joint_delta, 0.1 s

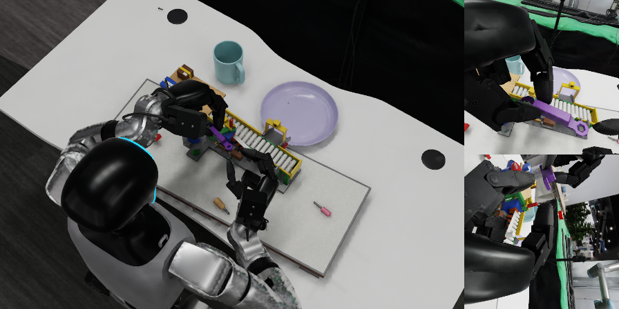R joints -18 -47 62 -13 44 -31 -51, 274 -33 239, 27 90 33, 92 -34 17, 26, tips -9 67 131, -8 102 129, -48 45 62. L joints -39 34 -32 -36 35 65 -40, 298 43 246, -1 -45 -90, -93 34 -16, 8, tips 6 -82 128, 9 -93 127, -40 -46 63. Camera -286 -384 1383, 42 27 -86, 55 -84 0

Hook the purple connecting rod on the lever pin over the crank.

R500501503493498500500505t500501500i500500500 L500500500500500500500492i500500500
